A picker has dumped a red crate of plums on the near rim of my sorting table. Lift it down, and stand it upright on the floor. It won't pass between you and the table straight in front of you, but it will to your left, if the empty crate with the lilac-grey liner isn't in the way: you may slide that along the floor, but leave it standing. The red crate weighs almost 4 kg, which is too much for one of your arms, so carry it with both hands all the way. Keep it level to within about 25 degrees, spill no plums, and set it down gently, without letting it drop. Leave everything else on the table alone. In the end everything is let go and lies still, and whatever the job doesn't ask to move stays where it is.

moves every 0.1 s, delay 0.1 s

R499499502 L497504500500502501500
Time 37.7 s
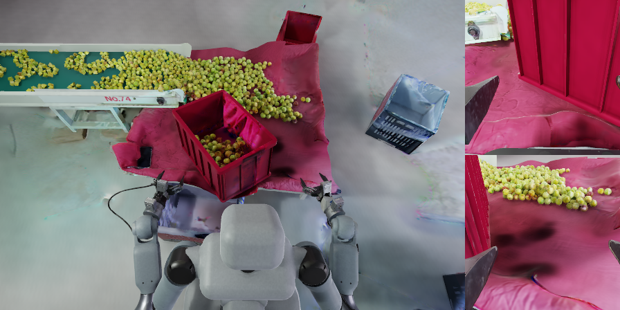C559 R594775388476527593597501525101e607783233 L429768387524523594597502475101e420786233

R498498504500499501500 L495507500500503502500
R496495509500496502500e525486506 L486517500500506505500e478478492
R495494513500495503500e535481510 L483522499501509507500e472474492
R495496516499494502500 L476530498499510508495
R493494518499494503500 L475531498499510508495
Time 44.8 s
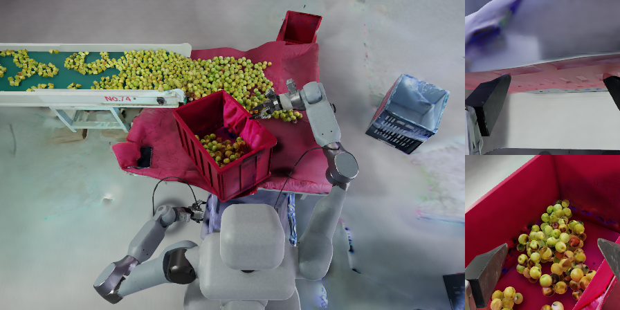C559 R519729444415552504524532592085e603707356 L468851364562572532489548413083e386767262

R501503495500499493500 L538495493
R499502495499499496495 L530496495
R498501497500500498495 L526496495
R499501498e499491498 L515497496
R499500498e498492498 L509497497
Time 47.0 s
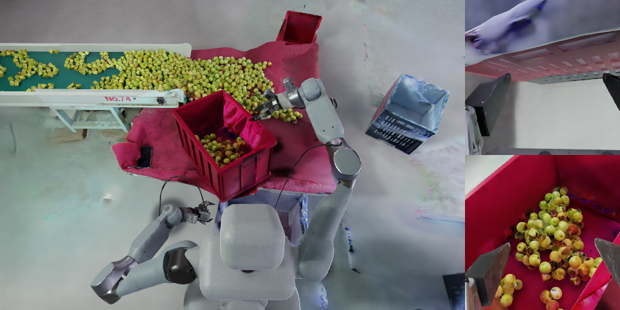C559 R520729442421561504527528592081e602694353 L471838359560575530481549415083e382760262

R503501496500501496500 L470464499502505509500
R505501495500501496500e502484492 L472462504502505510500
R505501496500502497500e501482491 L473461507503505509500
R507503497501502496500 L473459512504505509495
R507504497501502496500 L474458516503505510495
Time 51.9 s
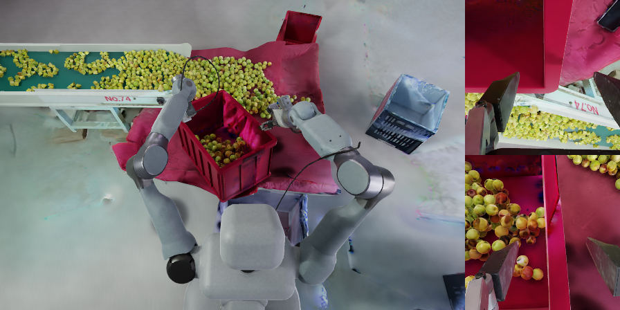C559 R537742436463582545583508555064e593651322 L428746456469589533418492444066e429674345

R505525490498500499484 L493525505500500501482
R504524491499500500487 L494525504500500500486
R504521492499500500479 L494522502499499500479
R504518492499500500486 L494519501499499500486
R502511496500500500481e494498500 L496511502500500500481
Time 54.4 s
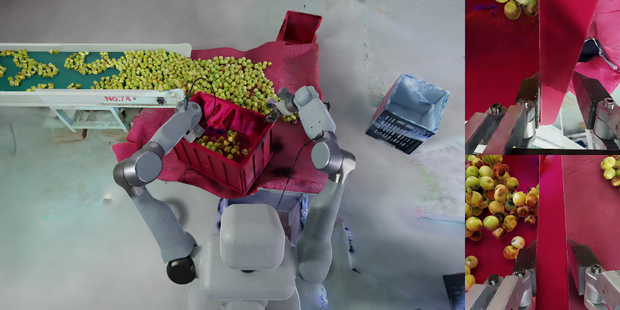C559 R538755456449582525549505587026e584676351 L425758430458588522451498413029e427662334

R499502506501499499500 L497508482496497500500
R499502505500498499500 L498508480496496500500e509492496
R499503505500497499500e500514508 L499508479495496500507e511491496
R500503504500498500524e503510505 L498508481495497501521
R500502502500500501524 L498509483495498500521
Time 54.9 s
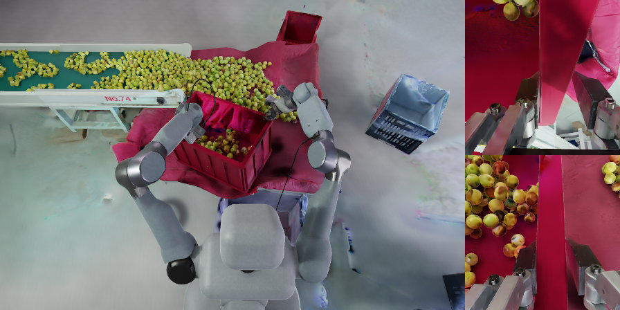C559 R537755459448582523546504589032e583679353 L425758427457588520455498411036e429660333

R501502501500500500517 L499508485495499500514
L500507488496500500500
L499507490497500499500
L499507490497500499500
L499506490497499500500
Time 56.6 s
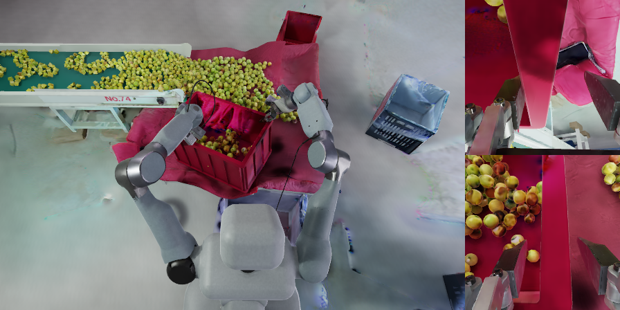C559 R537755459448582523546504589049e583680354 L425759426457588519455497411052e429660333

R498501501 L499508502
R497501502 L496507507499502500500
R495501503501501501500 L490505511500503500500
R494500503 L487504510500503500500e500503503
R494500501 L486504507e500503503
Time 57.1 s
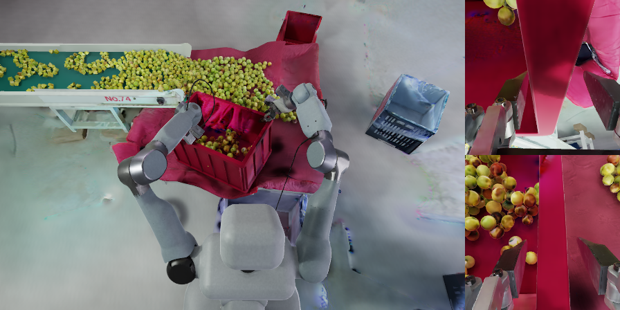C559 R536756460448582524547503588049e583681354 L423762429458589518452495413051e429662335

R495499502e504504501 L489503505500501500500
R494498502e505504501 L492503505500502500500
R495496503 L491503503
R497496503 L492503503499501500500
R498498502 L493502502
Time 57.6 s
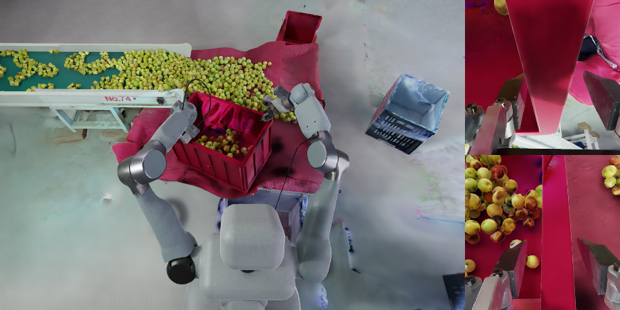C559 R534757461448582524547503588049e584682355 L419763432458589519449494414051e429663336

R496498501 L493502502500501499500
R496498502501500501500 L492502503500502499500
R497497502 L494502501
R497497500 L498501500
R498497500
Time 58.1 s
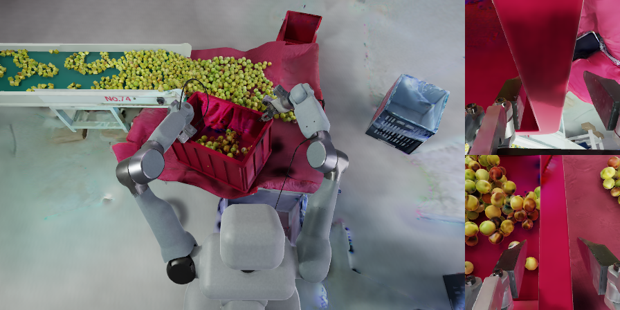C559 R534757461448582525547503588049e583682355 L416764433459589520448495415051e427664336

R498497500
R499497501
R500498501
hold
hold
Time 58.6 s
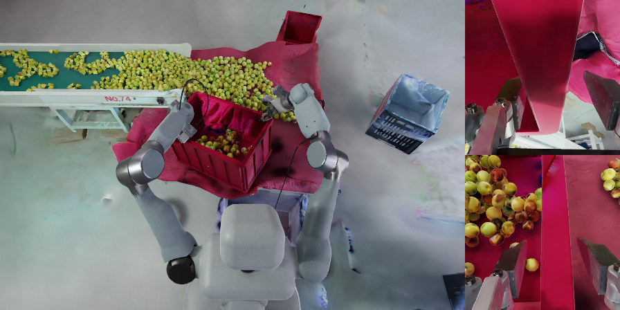C559 R533756461448581525547503588049e583683355 L416764433459589520448495415051e427664336

hold
R499501500500499500500 L498502502501501500500
R498503500500497500500 L498503505502502500500
R498505501500497500490 L497504505502503500489
R498507501500497500490 L498504505501503500489
R499505501500498499493 L499503502500502500492
R498504501500499499491 L500502503501502500491
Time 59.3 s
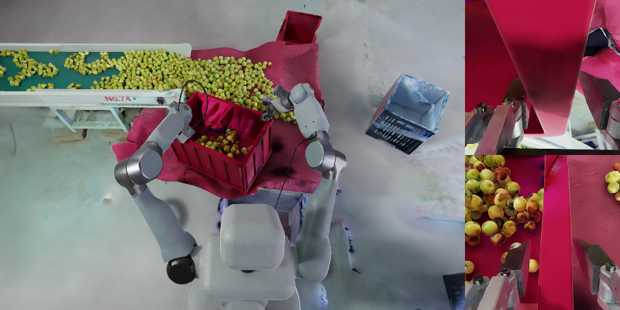C559 R533758461446581523543503590040e583685356 L415765435460588524444497417041e426665336

R498504500501499500492e504505501 L499502503501502500492
R499505499500499500492e506505501 L499502501500501500492
R499504499
R499502500500500500468 L500501500500500500468
R500501500500500499469 L500500500501500501469
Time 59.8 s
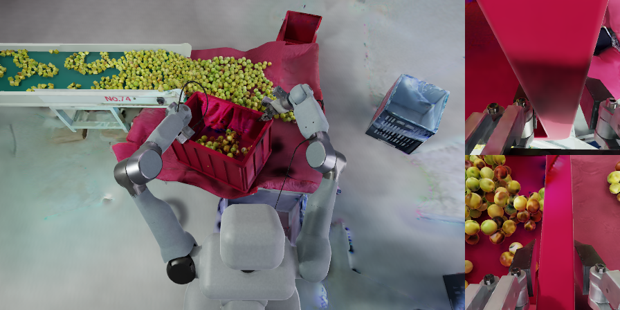C559 R532759462446581523542503591023e584687357 L415766436461588525443498418024e426665336

R499501498500499500478 L499500498500500501477
R500501499500499500477 L499500498500500501477
R500501499500500500477 L499500498499500501477
hold
hold
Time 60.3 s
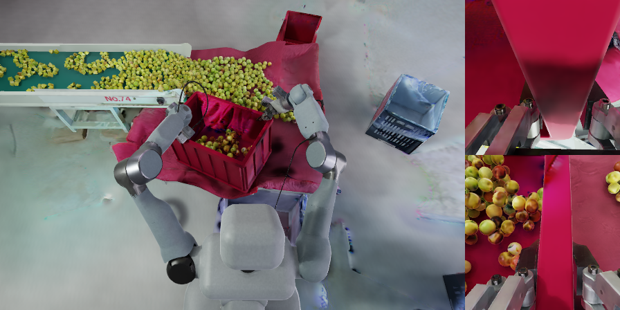C559 R532759462446581523542502591023e584686357 L415766436460588525443498418024e426665336

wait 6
R500500499 L499499499
R500499499 L499498499
R500498499 L499497498
R500497499 L499496498
R500496499 L499495499
R500495499 L499494499
R500495499 L499493499
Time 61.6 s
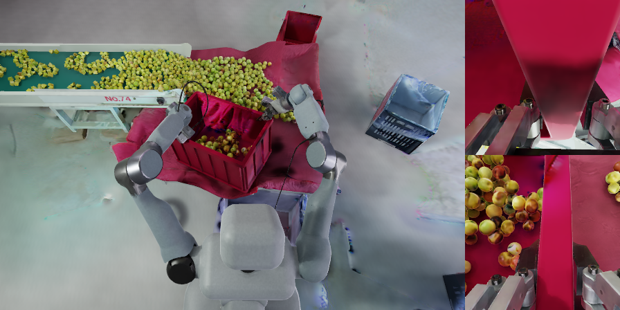C559 R532759462446581523542502591023e584686357 L415766436460588525443498418024e426665336

R500494499 L499492499
R500493499 L499492499
R500493500e503502500 L499491500
R500492500e503502500 L499490500
R500492501 L499489501
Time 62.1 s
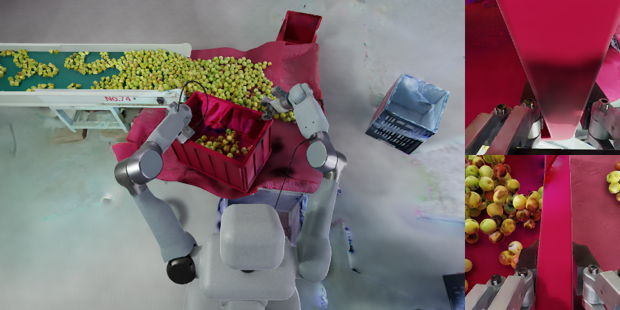C559 R532758461447582522542503591024e584686357 L415766436460589524443497418023e426665336

R500492501 L499488501
R500491501 L499488501
R500492501 L499488502
R501492501 L499488502
R501492502 L499488502
R501492502 L499488503
R501492502 L499488503
R501493502 L499488503
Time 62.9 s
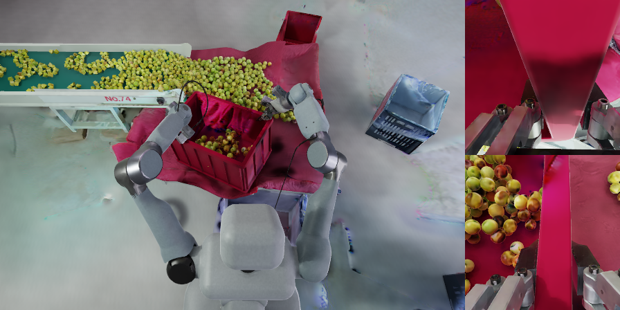C559 R532758461446581522542504591024e585687357 L415766435460589523443496418023e426665336

R501493502 L499488503
R501492502 L499488503
R501491502 L499487503
R501491502 L499486503
R501490502 L499486503
R501489502 L499485504
R501488502 L499484504
R501488502 L499483504
R501489503 L499484505503500501490
R501489503 L499484506503500501490
R501489503 L499484506503500501490
R500489503 L499485506503500501490
R500490503 L498485506503500501490
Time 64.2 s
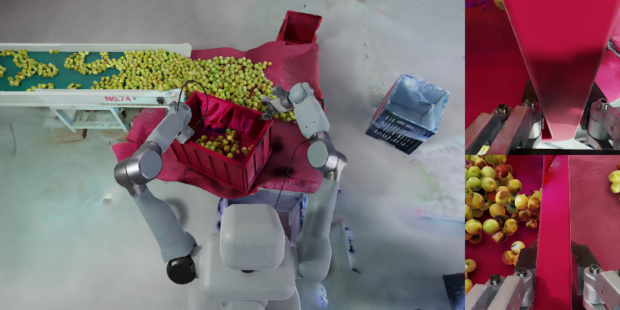C559 R532757460446582521542504591025e584686357 L416765434461589522443495418022e426665336

R500491504 L498484506503500501490
R500493503 L498486506503500501490
R500496503 L498490505
R500497502 L499492505
R500497502 L499492505
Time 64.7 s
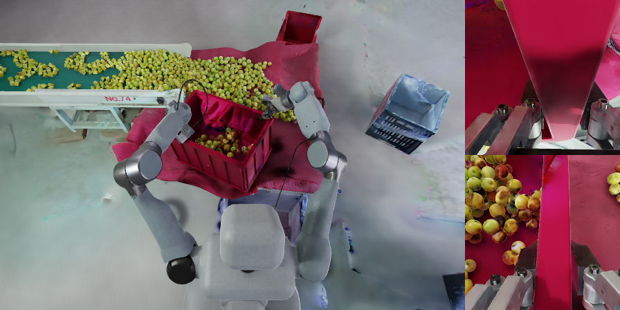C559 R532756461446581522542503591025e584686356 L415763434460589523443496418022e426664335

R500495502 L499490505
R500494502 L499489504
R500490502 L499485504
R501486502 L499482504
R501483502 L500480505
R502482502 L500479505
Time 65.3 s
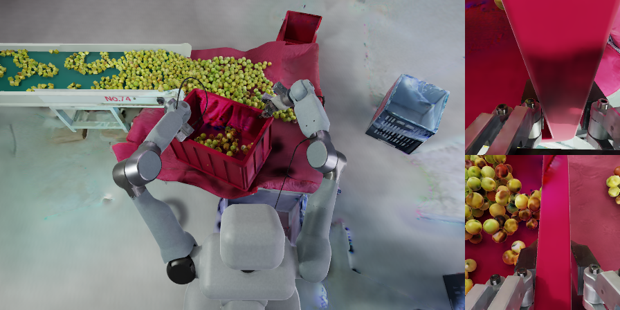C559 R532752461446581522542504591025e583685356 L415759434460589524443496418022e426663334

R501482501 L500479504
R501482501 L499479504
R499482500 L498479502
R497482498 L496478499
R494483497501499500490e502496497 L493478496
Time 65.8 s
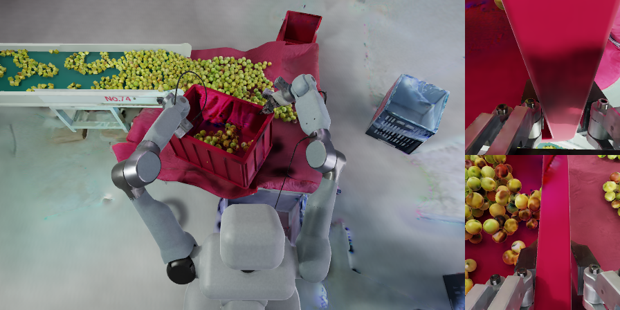C559 R532744460446581522542503591025e582683355 L415751434460588524443496418022e426661331

R492484495e503496497 L491479494502499501490
R489486493500499502490 L489480491
R489487491 L489481489502498501490
R487489490501499502490 L487483488e500488482
R486492490 L487485487502498501490e501488482
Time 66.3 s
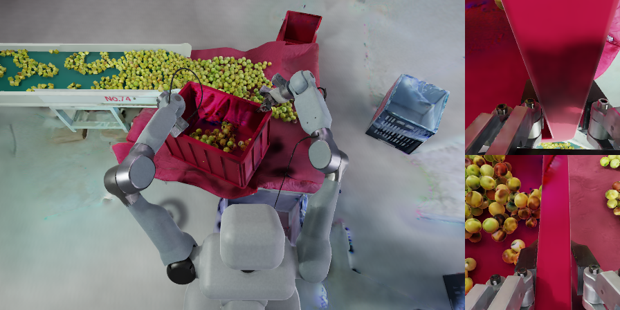C559 R527738457445581522541502591024e583680353 L410743429458588524445497417022e424657326

R500500500500500500490 L500500500500500500490
R500500500 L500500500
R501500501 L505505506
R502500502 L503502503
R506501505 L505503506
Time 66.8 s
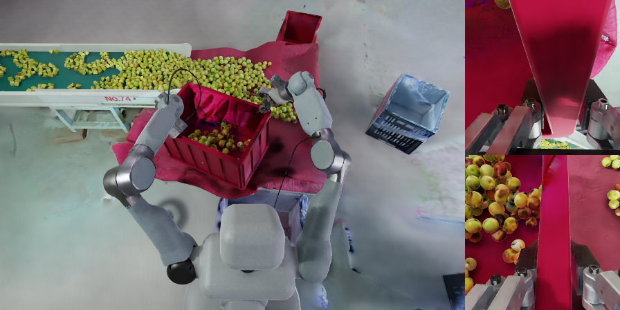C559 R527738456446581522541502591024e584678352 L410744428459588524445496417022e425656324

R504500505 L504501506
R502498503 L502501504
R499497501 L499499502
R499497501 L499499502
R499497501 L499499502
R499497500 L499499502
R499497500 L499499502
R499497500 L499499502
R499497500 L499499502
R499498500 L499499502
R499498500
R499498500
R499498500
R498497499 L498498500
R497496498 L497497499
R495495497 L495496496501499500490
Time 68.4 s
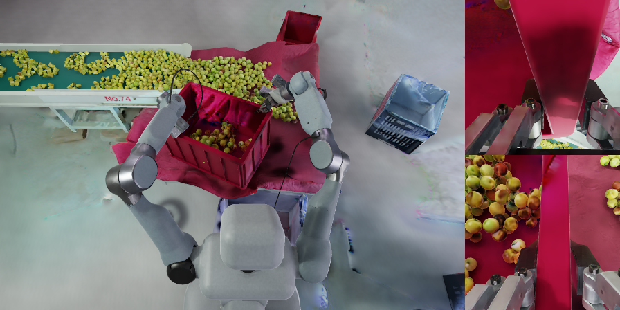C559 R528739458446581522541502591024e584679353 L411745429459588524444496417022e426656325

R493495495 L493495494
R491496494501499501490 L492494492
R491497493 L491494492501499501490e501493490
R490496492 L491493490e501492488
R490495491500499502490 L491492488
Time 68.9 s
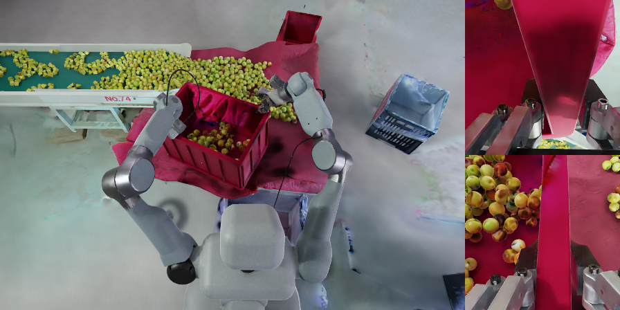C559 R524737455445581523540501592024e585677351 L408743426458587524446497416022e425654321

R489496491 L491493487501499501490
R489497492501499502490 L490494487
R487497490 L488495486501499501490
R486497489501498501490 L487494486501498501490
R486497488 L487495484
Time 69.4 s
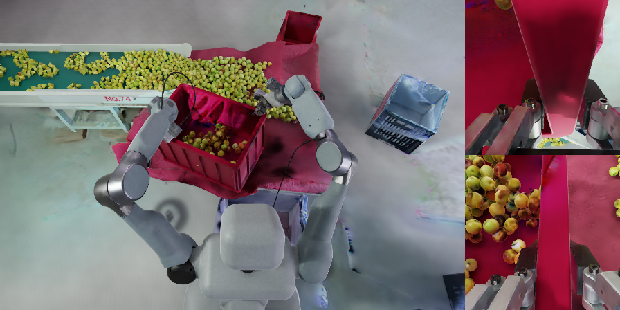C559 R519736451444579523539501592024e587674348 L403740419457587524447498415022e422652315

R487497487500498502490 L488495483501499502490
R486498487 L487495483
R486499488 L487496485501499502490
R484498489501499501490 L486496486e497496485
R485498489501498501490 L487495485
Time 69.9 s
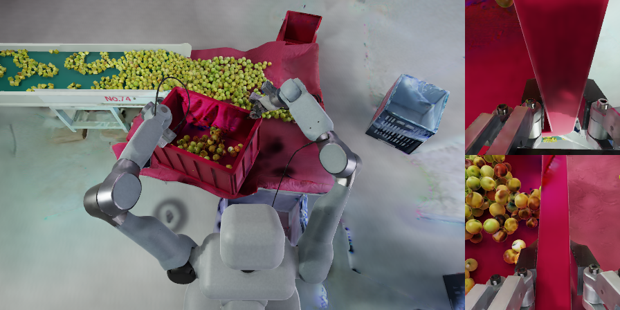C559 R513736445442578522537501593024e589670345 L397739411454586525449498414022e419650307

R485498488e499490493 L487496484501499501490
R485499487501498502490e499490492 L487497484
R487501487 L488498484501499502490
R487501487 L489497485
R487501488501498501490 L489497485
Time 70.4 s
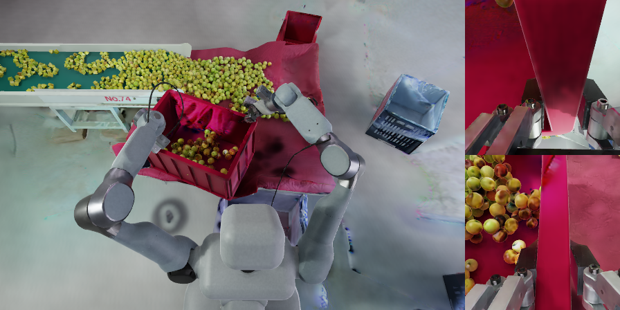C559 R506737439440577522535501594024e589667343 L392738403453585524451498413022e417649299

R485500489 L487497486501499501490
R485500489501499502490 L487497486
R486500489 L488497486501499502490
R486499488501498502490 L488497484
R485499488 L487497484501499502490
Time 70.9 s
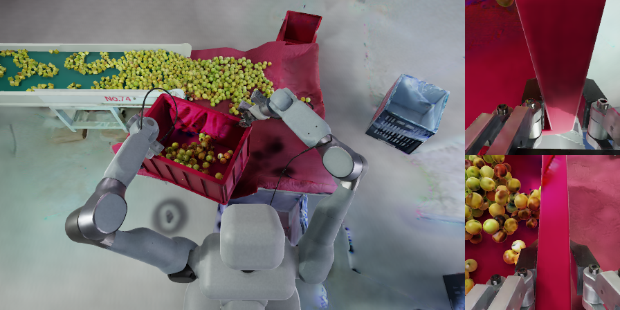C559 R500737434439576521533500594024e589665341 L386737396451584524453498412022e414649291

R484499488e497493495 L487497485
R485499489501498502490e496493495 L487496486501499502490
R486500489502498501490 L488497486
R487500489 L489497486501499501490
R486500488501498501490 L489498484
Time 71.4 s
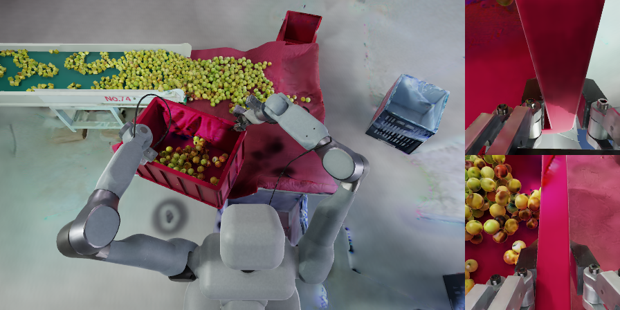C559 R493737428437575521532500595024e589663339 L380736388450583524455499411022e412650283

R485500488 L488497484501499502490
R490501492 L492497490
R491500493501499501490 L493497493
R490499494 L492496493
R489499493501498501490 L492496492501500502490
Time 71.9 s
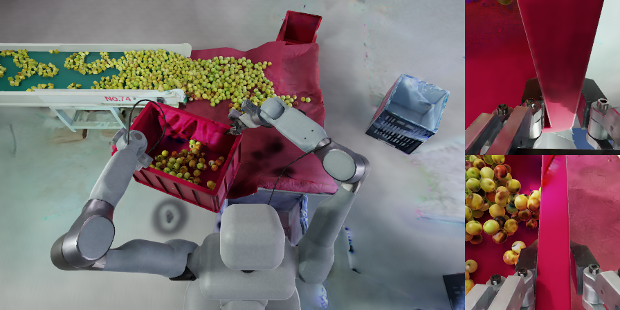C559 R488738424436574521530500595024e588662338 L375736382449582524456499410022e410650277

R494499496 L496497496
R495500497 L497497497
R494499496 L495496497
R493500495501499501490 L494496495
R494500496 L496496496501500502490
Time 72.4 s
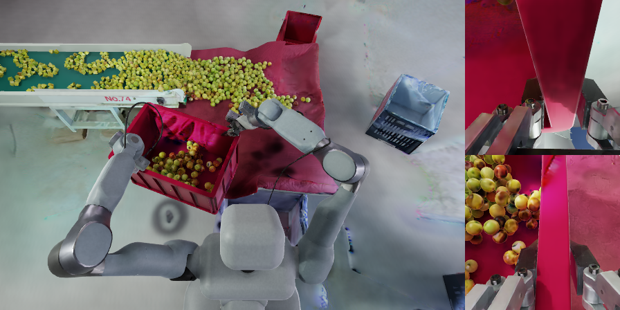C559 R486738422436574520529499596024e588661338 L373735379448582524456499410022e410651274

R494500497 L496497497
R494499498 L495497499
R495499499 L496496500
R497499499 L498496501
R498499500 L499496501
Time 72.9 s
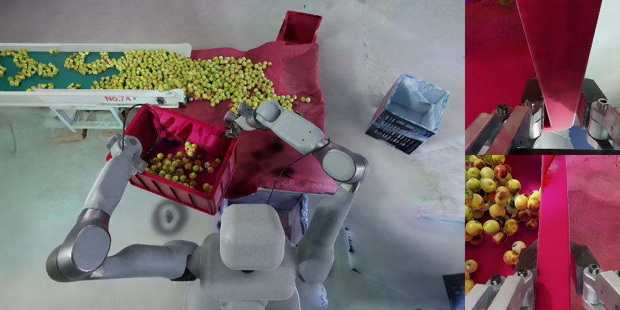C559 R485738421435574520529499596024e587661337 L372735378448582524457499410022e409652272

R498500500 L500497502
L500497502
L500497502
L500497502
L500497502
R496500499 L498497501
R494500498 L496497500
R491499495 L492496497
R489499493 L490496495
R485499491 L486496494
R482500490 L484497493
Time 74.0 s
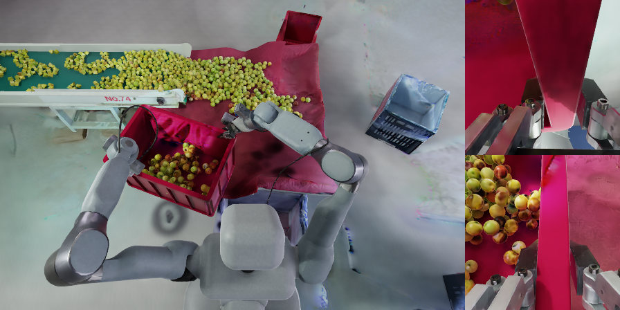C559 R481738419435573520529499596024e586660337 L368735375448582524457499410022e408653269

R481500490 L482497492
R481499489 L482496492
R481499490 L482495493
R480499490 L482495493
R481499490 L483495493
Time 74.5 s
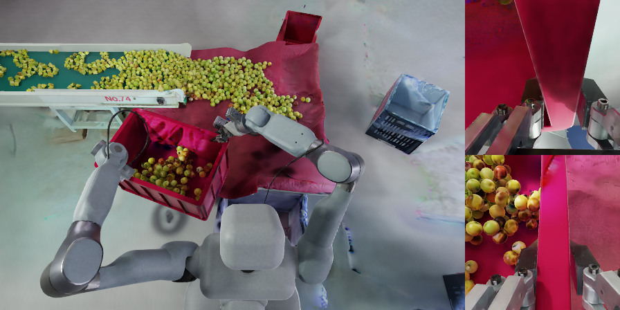C559 R472738414435574520529499596024e583659337 L360736370448582524457499410022e406655264

R483499489e499502502 L484495492
R482498488e499502502 L483495492
R480499487 L482495491
R481500487 L482495490
R482499486 L483495490
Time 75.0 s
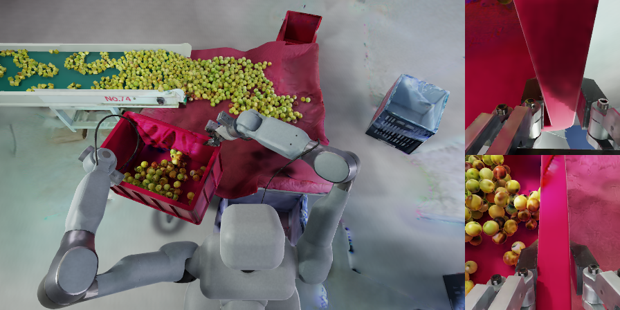C559 R464738408436574520529499596024e580659337 L352736364448582524457499410023e405658259

R482499487 L483495491
R481498487 L482494491
R482498487 L483494491
R484498486 L485494491
R484499485e500502502 L485494489
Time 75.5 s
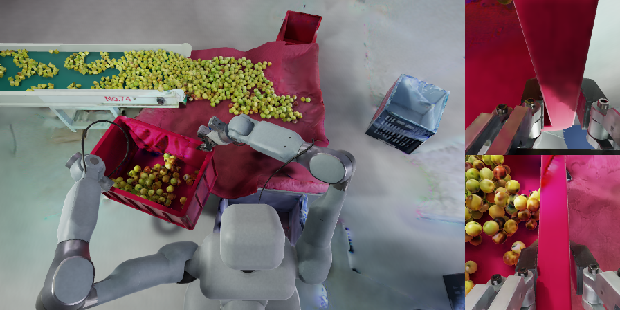C559 R456738402436574521529499596024e576657337 L344736358448582524456499410023e404660253

R483499484e500503503 L484494488e497508488
R482501484 L484495487e497508488
R483502484 L484496488
R484501483 L485496488
R485499484 L486494488
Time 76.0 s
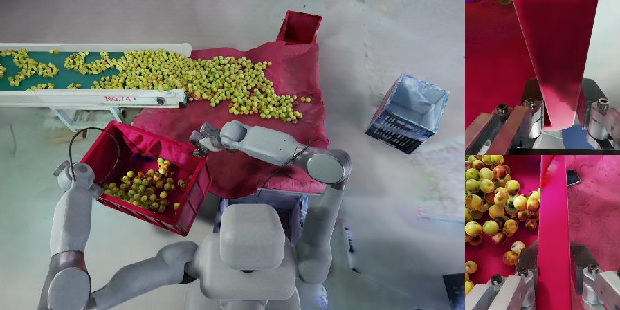C559 R449739395436574520529499596023e574657337 L337737351448582524456498410023e403664248

R486498484 L487493488
R486498484e501502502 L487492488
R486498483e501503503 L487492486
R484498481 L486492485
R486499480 L488492484e509497491
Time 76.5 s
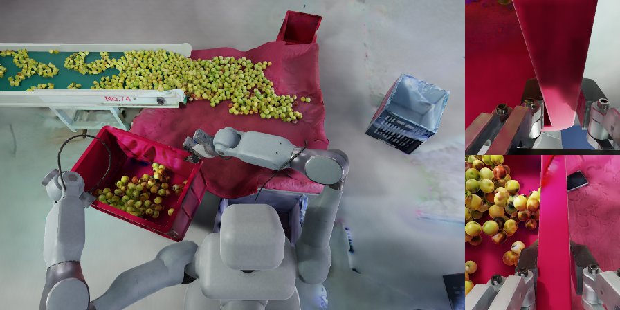C559 R444739387436574521530499596024e572656336 L331737343448582524456499410023e404666242

R489499480 L490492484e511495491
R490498480 L491492483
R490499479e502501501 L491493483
R490500479e503503503 L491493483
R490500480 L491493484
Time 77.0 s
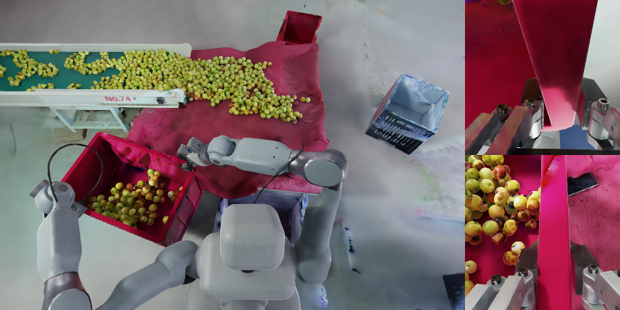C559 R439739378436574521529498596023e570655335 L327737334448582524456499410023e408667237

R492501480 L494495484e514494492
R494502479 L495496482e516492492
R494506479 L495500482
R494509480e502505506 L495504483
R494511482e502508509 L495505486
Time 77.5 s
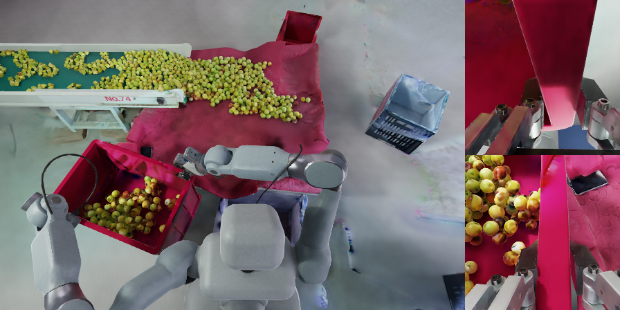C559 R437741369436574521529498596024e569654334 L325739325448582525456499410023e412666232

R495511484 L497505488e511492498
R497507491 L498501495e513486504
R497508494 L498501498
R496509496 L497503500
R496509496e503512513 L497503500
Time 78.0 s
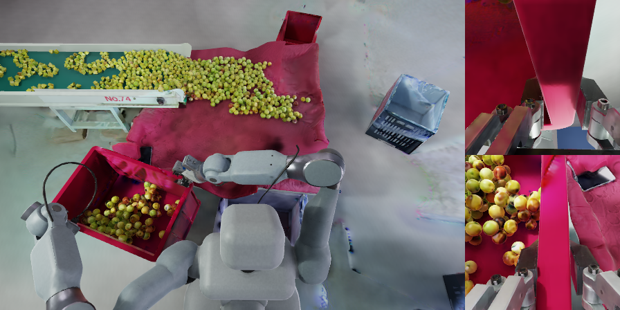C559 R436745364436574521529498596024e569656337 L324744320448582524456499410023e415665231

R498508496e505513514 L499503501e507489507
R499506496 L500501502e509486509
R499505496 L500501500
R498505496 L499499500
R497504497e504510510 L499499501
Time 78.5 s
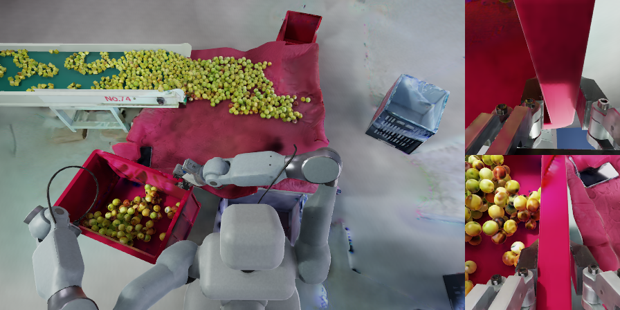C559 R436749363436574521529498596023e569659340 L324748319448582524456499410023e416663232

R497504498e505512511 L498498503e507488509
R498502498 L499496504e507488510
R499499498 L500494504
R498498498 L499493503
R498498498 L499493504
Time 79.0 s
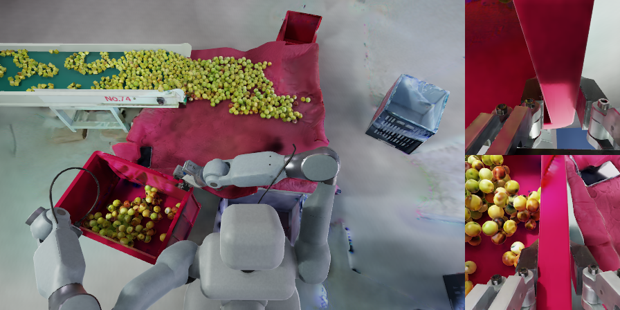C559 R436751363436574521529498596023e569661342 L324749319448582524456499410023e417661234

R498498498 L499494504
R498498499 L499496503
R499499498 L500498502
R499499498
R499499498
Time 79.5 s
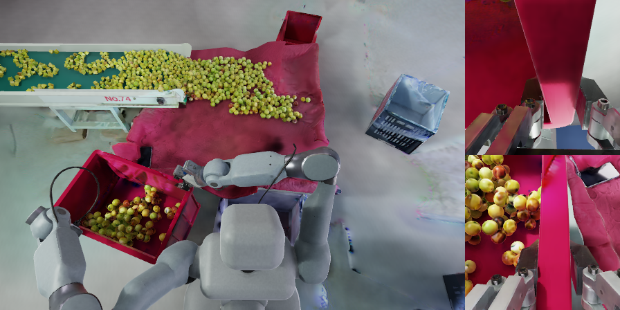C559 R436751363435574521529498596024e569662343 L323747319447581525456499410023e418661234

R498499498
R499499498
R499501499 L500502500
R499503499 L500504500
R499507499 L501508500e501494507
R500510499e501510509 L501512500e501493509
R500512500e502512511 L502514498
R500512499 L502514498
